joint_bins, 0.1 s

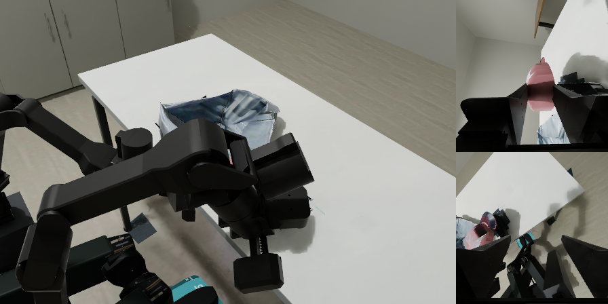R joints -29 101 121 -87 -13 10, 346 -394 228, 46 1 -89, -53 -80 -28, 86. L joints -52 117 83 29 -21 80, 416 -191 167, 85 -52 -9, -15 -8 -99, 30. Camera 58 -688 742, 45 62 -64, 81 -59 0

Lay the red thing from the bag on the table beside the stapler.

127 128 128 129 127 123 255 126 131 130 130 127 133 0
